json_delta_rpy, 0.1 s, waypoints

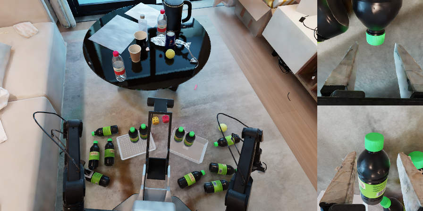R 217 -541 86, 0 0 -100, -100 9 0, 49. L 141 479 87, 0 1 -100, -97 25 0, 48. Camera -80 -4 1309, 53 2 -85, 6 -100 2

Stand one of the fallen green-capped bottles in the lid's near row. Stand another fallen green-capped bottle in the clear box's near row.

{"right": {"position": {"x": 1.8, "y": -0.9, "z": -29.3}, "rotation": {"roll": 0.0, "pitch": 0.0, "yaw": -0.2}, "grip": 0.40}, "left": {"position": {"x": 3.5, "y": 7.6, "z": -29.2}, "rotation": {"roll": 0.0, "pitch": -0.1, "yaw": 0.0}, "grip": 0.43}}
